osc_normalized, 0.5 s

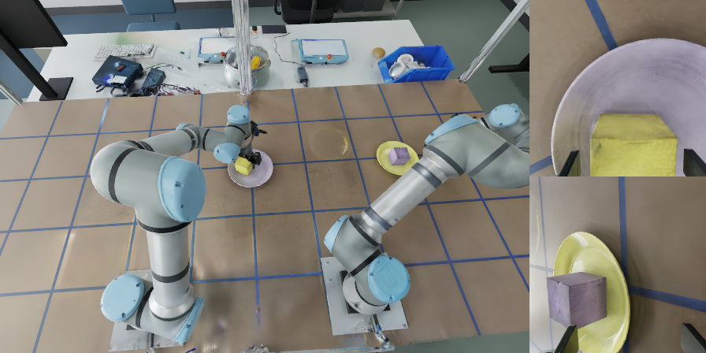R 535 -766 57, -1 70 -71, 1 -71 -70, 87. L 529 35 43, -1 0 -100, -43 -90 1, 87. Camera -110 -14 1038, 50 -3 -87, -6 -100 0

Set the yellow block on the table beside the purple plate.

[0.000, 0.000, 0.000, 0.000, 0.000, 0.000, -1.00, -0.001, 0.003, -0.001, 0.000, 0.000, 0.000, -0.91]
